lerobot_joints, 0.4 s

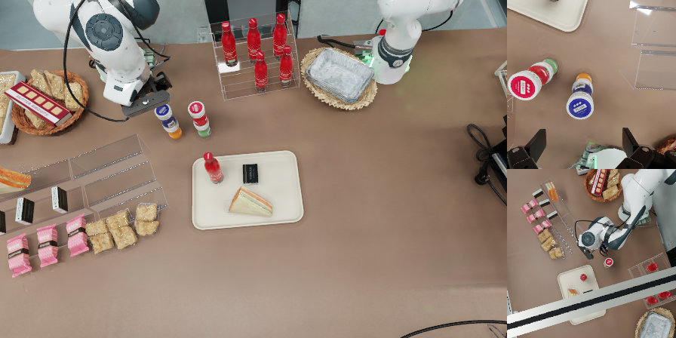R joints 11 -21 22 -141 10 106 4, 289 215 270, -23 -11 -97, 40 -91 1, 89. Camera 859 542 1054, -38 -3 -92, 4 100 -5
{"j1.pos": 11.2, "j2.pos": -21.2, "j3.pos": 22.2, "j4.pos": -140.6, "j5.pos": 10.4, "j6.pos": 106.2, "j7.pos": 3.8, "grip.pos": 100}

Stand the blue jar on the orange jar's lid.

{"j1.pos": 11.5, "j2.pos": -21.0, "j3.pos": 22.1, "j4.pos": -140.5, "j5.pos": 10.6, "j6.pos": 106.0, "j7.pos": 3.7, "grip.pos": 100}
